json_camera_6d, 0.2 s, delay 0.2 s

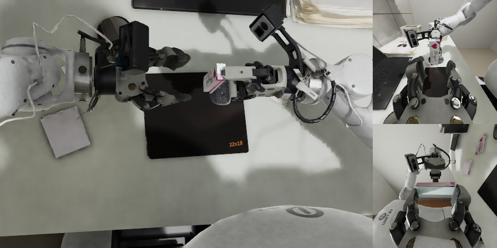R 50 -73 714, -98 0 -22, -21 17 96, 86. L -3 -73 700, 98 0 21, 4 99 -17, 51. Camera 873, 21 -17 -96
{"right": {"position": [0.050, -0.073, 0.714], "rotation": [-0.036, -0.986, 0.161, -0.213, 0.165, 0.963], "gripper": 0.086}, "left": {"position": [-0.003, -0.073, 0.700], "rotation": [0.208, -0.172, -0.963, 0.037, 0.985, -0.168], "gripper": 0.051}}

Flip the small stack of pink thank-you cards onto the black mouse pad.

{"right": {"position": [0.050, -0.073, 0.714], "rotation": [-0.036, -0.986, 0.160, -0.214, 0.164, 0.963], "gripper": 0.045}, "left": {"position": [0.031, -0.076, 0.709], "rotation": [0.210, -0.170, -0.963, 0.035, 0.985, -0.166], "gripper": 0.051}}
